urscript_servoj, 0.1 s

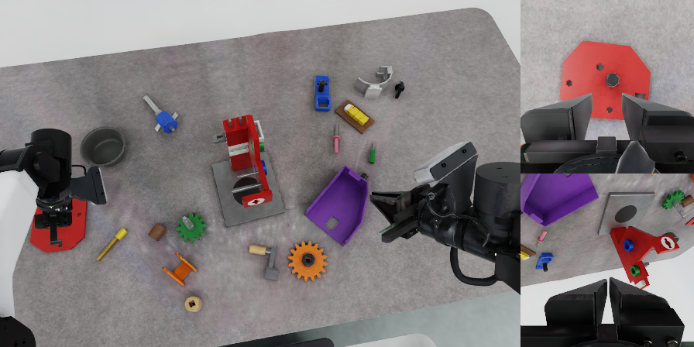R joints 3 64 62 -44 -25 1, 299 -208 244, 60 46 -66, -33 89 32, 3. L joints 1 122 100 -64 -27 88, 426 385 75, 4 45 -89, 100 5 8, 30. Camera 162 1 748, 38 -6 -92, -16 -99 0
servoj([0.0519, 1.1238, 1.0834, -0.7756, -0.4383, 0.0174]) # right
rq_move(247) # right
servoj([0.0178, 2.1264, 1.7535, -1.1151, -0.4714, 1.5316]) # left
rq_move(171) # left

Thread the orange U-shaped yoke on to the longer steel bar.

servoj([0.1826, 1.1656, 1.0855, -0.7754, -0.3640, 0.0484]) # right
rq_move(219) # right
servoj([0.0343, 2.0780, 1.7141, -1.0921, -0.3938, 1.4658]) # left
rq_move(169) # left
